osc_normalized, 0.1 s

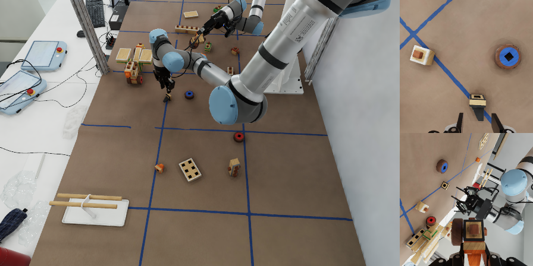R 440 -41 235, 71 68 -16, -25 46 85, 31. L 598 202 78, 0 0 -100, -73 69 0, 45. Camera 385 1124 1007, 2 -57 -82, -100 -4 0

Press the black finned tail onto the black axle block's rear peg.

[0.000, 0.000, 0.000, 0.000, 0.000, 0.000, 1.00, -0.003, -0.004, -0.008, 0.000, 0.000, 0.000, -0.04]
